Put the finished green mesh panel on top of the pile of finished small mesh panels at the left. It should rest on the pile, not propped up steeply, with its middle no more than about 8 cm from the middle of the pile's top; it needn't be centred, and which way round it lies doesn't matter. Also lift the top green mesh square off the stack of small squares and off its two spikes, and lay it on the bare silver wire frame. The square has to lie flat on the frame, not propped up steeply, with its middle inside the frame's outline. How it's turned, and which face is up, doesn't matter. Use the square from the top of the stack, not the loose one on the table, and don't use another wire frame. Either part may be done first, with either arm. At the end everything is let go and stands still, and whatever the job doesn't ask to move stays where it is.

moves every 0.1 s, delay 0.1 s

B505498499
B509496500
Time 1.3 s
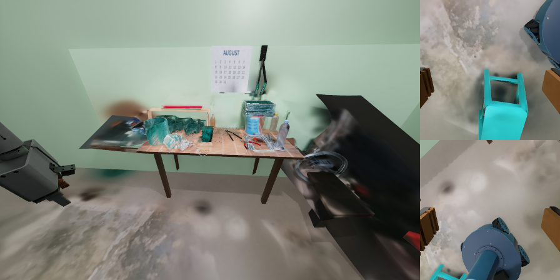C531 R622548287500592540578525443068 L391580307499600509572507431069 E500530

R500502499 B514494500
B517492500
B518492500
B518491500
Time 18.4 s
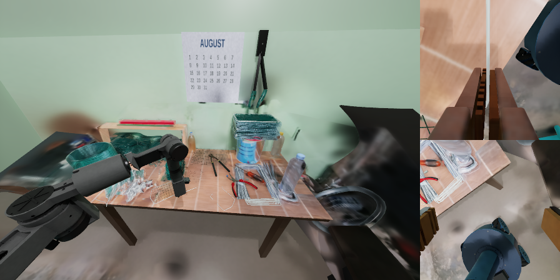C530 R622548287500592540578525443068 L462631343500600500543500410002 E500530

L494499500500502500499
L489498500500503501499
L475495502500507501499
L463492503500511502499
L450491504500514502499
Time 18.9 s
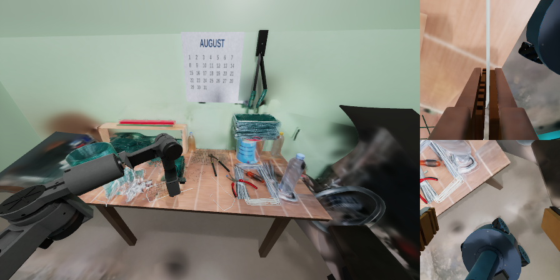C530 R622548287500592540578525443068 L454630343499600500535500406002 E500530

L444490504501517502499
L442491506501518503499
L442493507501519504499
L443496508501521504499
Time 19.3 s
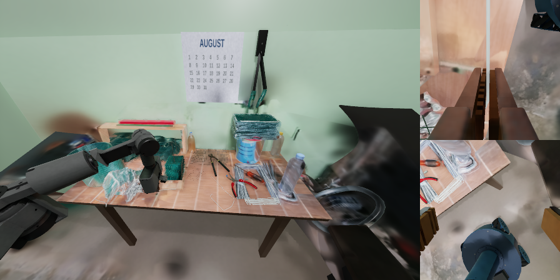C530 R622548287500592540578525443068 L432626345495600502508502400002 E500530

L443498509500523503499
L444500510500523504499
L445501510501524504499
L446502511501525504499
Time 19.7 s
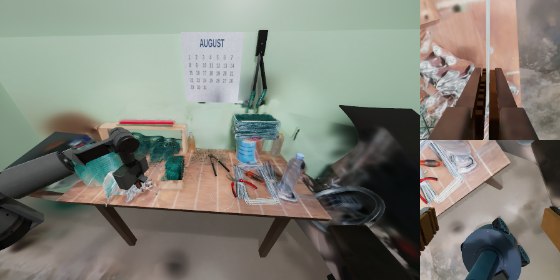C530 R622548287500592540578525443068 L408625349491599505471502404002 E500530

L445502511501525504499
L449504510501522503499
L453506509500520503499
L466515506500513503499
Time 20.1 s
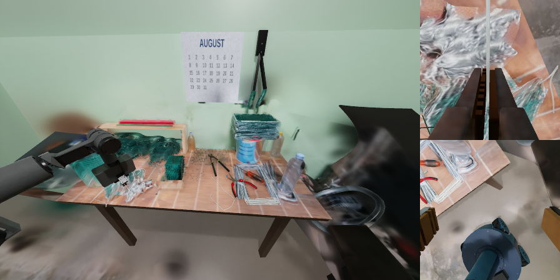C530 R622548287500592540578525443068 L387627353489599510438501422002 E500530

L478522503500506501499
L488519501
L494513500
L498506500
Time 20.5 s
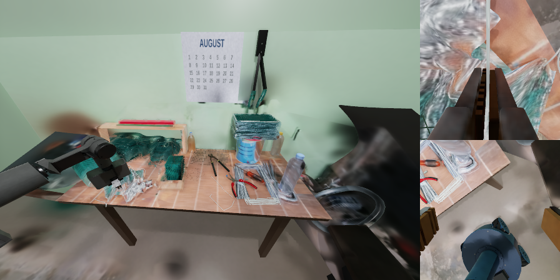C530 R622548287500592540578525443068 L378634355488599511431500428002 E500530

L499502500
hold
hold
hold
L500500500501500500514
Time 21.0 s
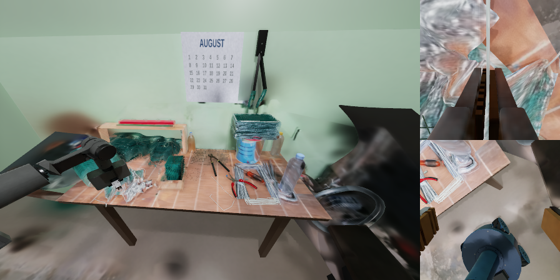C530 R622548287500592540578525443068 L378635355488599511431500428002 E500530

L500500500500500500513
L500500499500500500505
hold
hold
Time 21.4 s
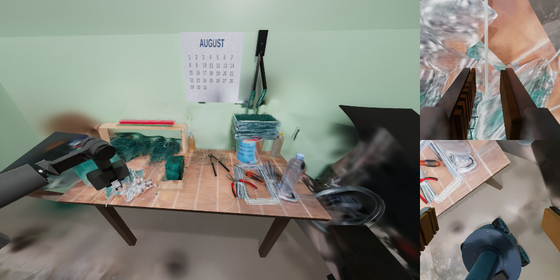C530 R622548287500592540578525443068 L378635355488599511431500428015 E500530

hold
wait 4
L501494499500500500507
L501488499500500500507
L507476498500498500500
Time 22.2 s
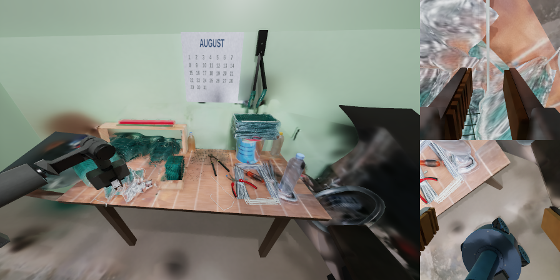C530 R622548287500592540578525443068 L378633355488599512431500428020 E500530

L514466496501496499500
L529470497504490497500
L543478499507484495500
L555486500508479493500
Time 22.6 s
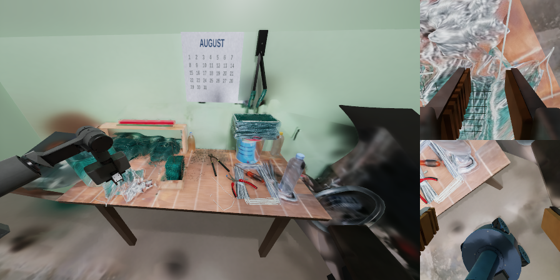C530 R622548287500592540578525443068 L386621353489598514441506419021 E500530

L562491500510475491500
L566492500511475491500
L565492501511475491500
L562493502519479491500
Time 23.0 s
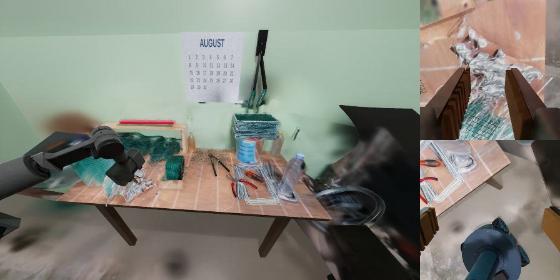C530 R622548287500592540578525443068 L412617353494596526479524405021 E500530

L558495503526484492500
L547497503532492493500
L538498503537496495500
L527500503536500497500
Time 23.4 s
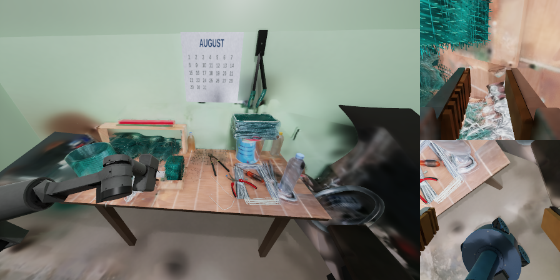C530 R622548287500592540578525443068 L435615355496578562503562422021 E500530

L515501501522502500500
L511502501520501500500
L508500501517501499500
L510502499522503500500
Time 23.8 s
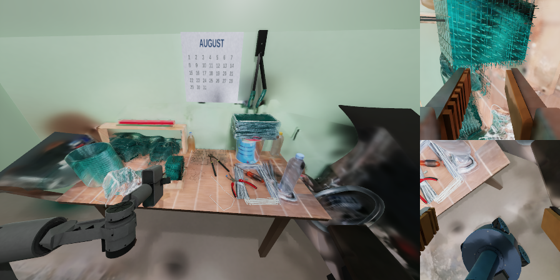C530 R622548287500592540578525443068 L441615357497550586504586450021 E500530

L511501502531504501500
L511504500530504502500
L509504498525504502500
L506502499516503502500
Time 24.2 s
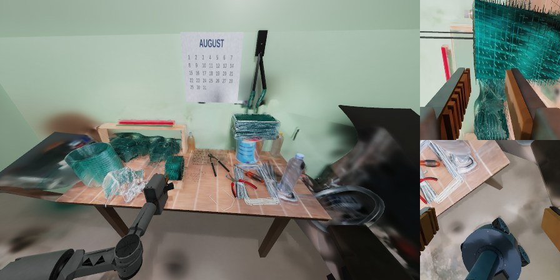C530 R622548287500592540578525443068 L445615358501513599502599487021 E500530

L503502500510502502500
L501501500505501501500
hold
hold
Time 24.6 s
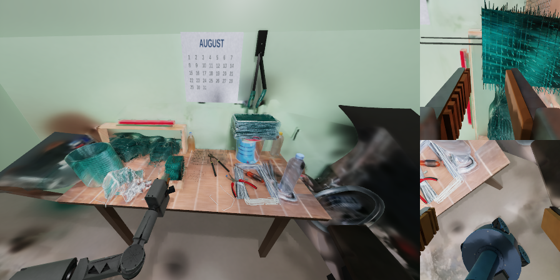C530 R622548287500592540578525443068 L446616358504500600500600500021 E500530

hold
L500499507
L499499514500499500500
L498499525
L498498533500498500500
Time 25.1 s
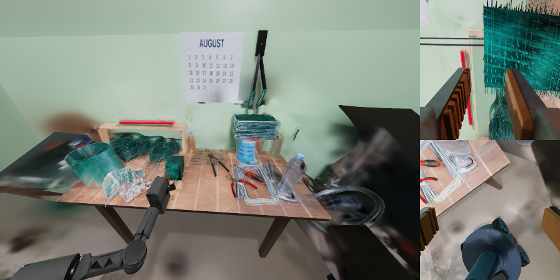C530 R622548287500592540578525443068 L446615363503500600499600500021 E500530

L498498526
L500500516
L501500508
L500500502
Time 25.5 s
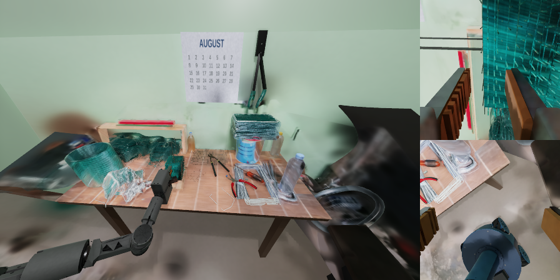C530 R622548287500592540578525443068 L445615371502500600499600500021 E500530

hold
hold
L500498505
L499496510
L498497509
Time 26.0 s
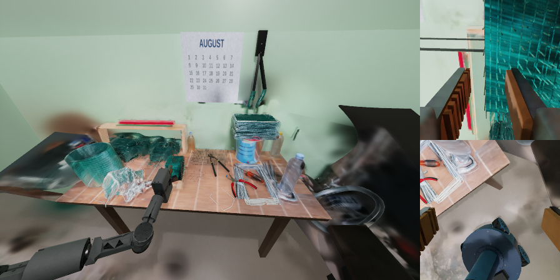C530 R622548287500592540578525443068 L445614373502500600499600500021 E500530

L499499507
L500500504499500500478
L500500501499500500478
hold
